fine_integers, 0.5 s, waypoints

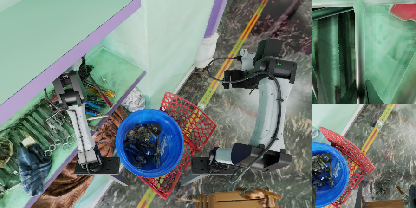R 273 -325 306, 47 0 -88, -1 -100 -1, 98. L 491 438 28, 11 25 -96, 88 -47 -2, 8. Camera -146 6 868, 49 -1 -87, 0 -100 1
27277,-32497,30636,-30407,176,-7675,9820,49147,43839,2838,-25369,-15231,-3429,842

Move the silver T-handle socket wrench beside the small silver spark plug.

27284,-32495,30646,-30404,177,-7684,9820,48952,43843,8322,-24863,-14780,-2982,0
